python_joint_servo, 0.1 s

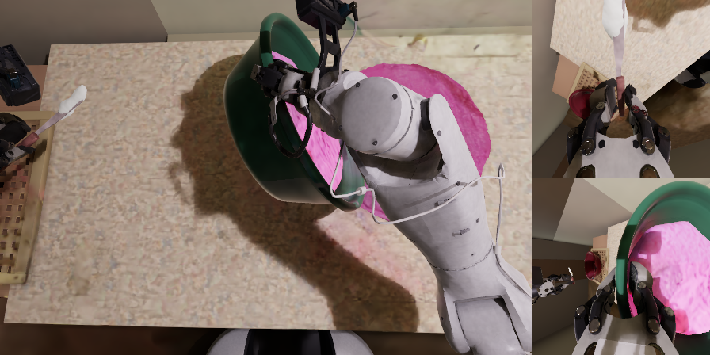R joints -19 -82 55 -80 -18 48 60, 598 42 322, 57 62 -54, 10 -70 -70, 18. L joints 117 37 -127 -78 -24 -43 -73, 482 390 339, 21 -11 -97, -79 -60 -11, 13. Camera 298 -1 854, 25 6 -97, 1 -100 -6
right.servo_j([-0.339, -1.431, 0.957, -1.394, -0.316, 0.832, 1.052])
right.gripper.move(0.018)
left.servo_j([2.048, 0.646, -2.213, -1.361, -0.414, -0.744, -1.271])
left.gripper.move(0.013)

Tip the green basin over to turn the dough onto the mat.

right.servo_j([-0.375, -1.415, 1.015, -1.415, -0.334, 0.834, 1.057])
right.gripper.move(0.000)
left.gripper.move(0.000)
